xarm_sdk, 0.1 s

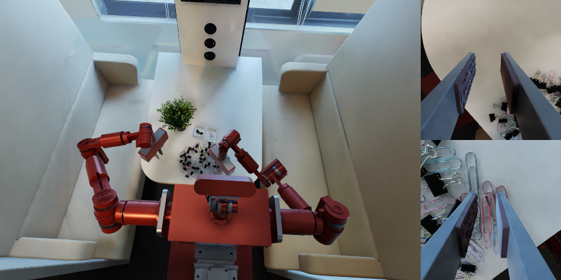R 317 -18 25, 0 0 -100, -76 -65 0, 17. L 345 320 101, 0 0 -100, 87 -49 0, 24. Camera -105 40 1201, 46 0 -89, 5 -100 2
right.set_servo_cartesian([316.9, -18.4, 24.6, -179.8, -0.2, -49.7])
right.set_gripper_position(152)
left.set_servo_cartesian([345.2, 319.6, 100.6, 179.9, 0.0, 60.7])
left.set_gripper_position(214)

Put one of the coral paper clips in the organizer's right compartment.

right.set_servo_cartesian([317.1, -19.6, 21.7, -179.8, -0.2, -49.7])
left.set_servo_cartesian([345.2, 319.7, 100.6, 179.9, 0.0, 60.8])
left.set_gripper_position(208)
